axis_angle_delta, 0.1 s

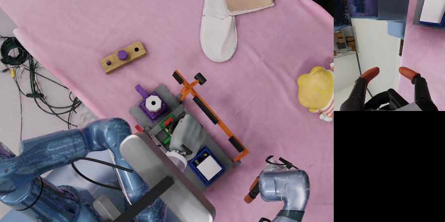R 354 -169 209, -76 -20 -62, 63 5 -78, 39, tips 28 99 120, 23 131 140, 4 69 73, -14 77 68, -33 79 67. L 336 52 96, -10 26 -96, 99 12 -7, 28, tips -18 95 116, -3 121 149, 7 71 81, 25 77 72, 45 80 77. Camera 223 -9 1374, 10 11 -99, 74 -67 0

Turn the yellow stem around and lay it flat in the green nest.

right position: 0.0 0.0 0.0; gripper: 4.5; ring: 0.0 0.0 0.0
left position: 0.1 0.0 -0.1; rotation: 0.18 -0.79 -0.58 0.1; gripper: 0.0; thumb: 0.0 0.0 0.1; index: 0.0 0.0 0.0; middle: 0.0 0.0 0.0; little: 0.0 0.0 0.0
